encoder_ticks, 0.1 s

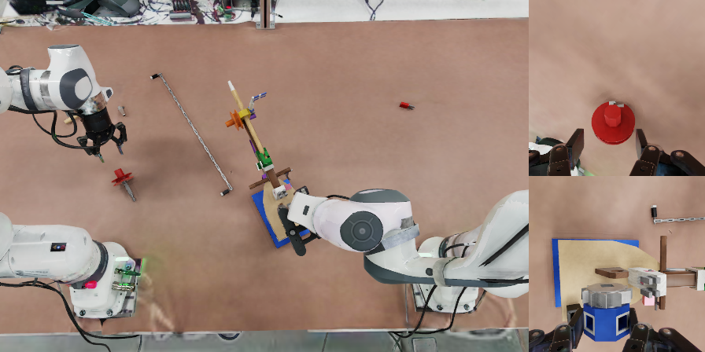R joints 43 -18 37 -155 -21 154 -18, 128 -83 191, 35 18 -92, 83 40 39, 46. L joints 0 1 -3 -143 -1 119 -41, 332 514 115, -46 2 -89, 56 -77 -31, 55. Camera -85 18 1042, 34 0 -94, -1 -100 -1
2538,1843,2465,285,1812,3802,1844,46,2052,2064,2020,420,2037,3399,1578,55

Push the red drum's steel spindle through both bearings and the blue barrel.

2535,1857,2465,295,1807,3801,1848,6,2052,2064,2020,420,2037,3399,1578,54
